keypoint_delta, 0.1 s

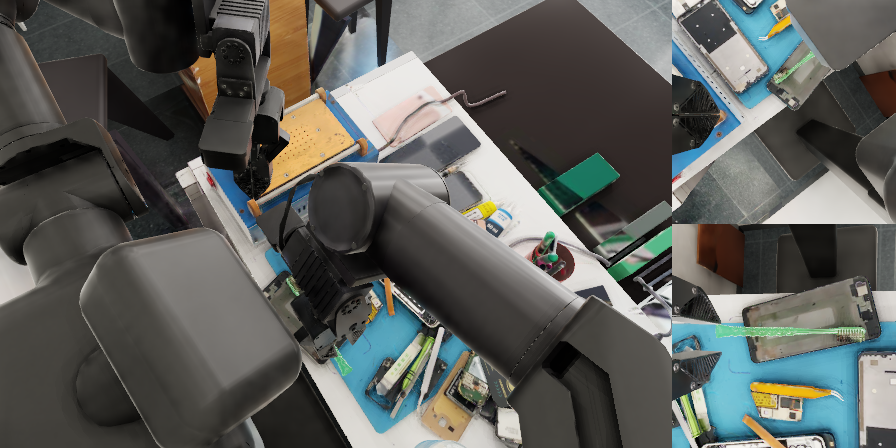R 5 696 114, 8 99 -13, 84 0 55, 25. L -118 613 319, -9 97 -24, -99 -7 10, 0. Camera 791, 0 92 39, 100 0 0

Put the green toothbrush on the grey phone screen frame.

R501497499496500498503500503 L500500500
